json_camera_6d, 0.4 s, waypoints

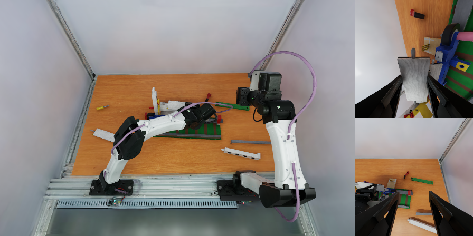R 283 -107 764, -4 -34 94, 100 -3 3, 57. L 60 -53 947, -9 -41 91, -14 91 40, 46. Camera 944, 0 -52 -85
{"right": {"position": [0.283, -0.107, 0.764], "rotation": [-0.017, -0.939, -0.343, 0.999, -0.028, 0.027], "gripper": 0.057}, "left": {"position": [0.060, -0.053, 0.947], "rotation": [0.987, 0.088, 0.135, -0.135, 0.908, 0.396], "gripper": 0.046}}

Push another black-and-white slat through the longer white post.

{"right": {"position": [0.283, -0.107, 0.764], "rotation": [-0.017, -0.939, -0.344, 0.999, -0.028, 0.027], "gripper": 0.057}, "left": {"position": [0.051, -0.073, 0.925], "rotation": [0.995, 0.017, 0.095, -0.060, 0.882, 0.468], "gripper": 0.034}}
